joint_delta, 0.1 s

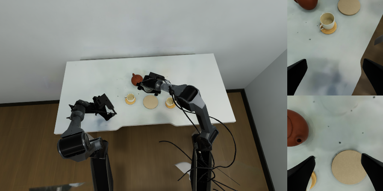R joints 55 124 -92 -22 54 79, 360 -20 73, 28 -8 -96, -42 -91 -5, 90. L joints 24 71 -29 -45 50 98, 223 235 136, 31 -49 -82, -86 -52 -2, 100. Camera -186 48 1072, 45 -3 -89, -7 -100 -1

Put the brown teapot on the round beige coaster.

R486549369520508265507
